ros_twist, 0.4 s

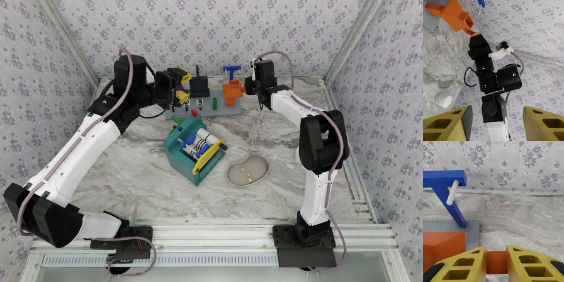R 571 -170 161, 82 7 -57, 8 -100 -1, 14. L 371 72 354, 61 -70 -37, 38 -15 91, 40. Camera -112 -3 855, 50 1 -86, 0 -100 -1

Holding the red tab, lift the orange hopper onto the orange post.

right_twist: {linear: {x: 0.001, y: -0.001, z: 0.000}, angular: {x: 0.00, y: 0.00, z: 0.00}}
right_gripper: {position: 0.000}
left_twist: {linear: {x: -0.001, y: 0.080, z: -0.083}, angular: {x: 0.47, y: 0.46, z: -0.09}}
left_gripper: {position: 0.040}
